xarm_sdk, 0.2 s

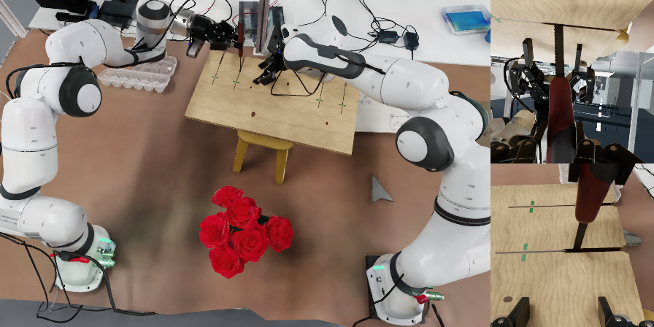R 620 -6 257, 11 63 -77, 98 -18 0, 71. L 662 67 356, -19 -97 -16, 98 -17 -12, 30. Camera -206 -18 1196, 44 3 -90, 9 -100 2
right.set_servo_cartesian([619.5, -5.9, 257.2, -179.9, -39.6, 79.8])
right.set_gripper_position(681)
left.set_servo_cartesian([662.4, 66.7, 356.1, -144.6, 78.4, 115.0])
left.set_gripper_position(286)

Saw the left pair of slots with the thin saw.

right.set_servo_cartesian([621.6, -3.8, 243.2, -179.6, -40.1, 80.1])
right.set_gripper_position(678)
left.set_servo_cartesian([666.1, 63.7, 358.0, -145.3, 79.0, 114.5])
left.set_gripper_position(2)
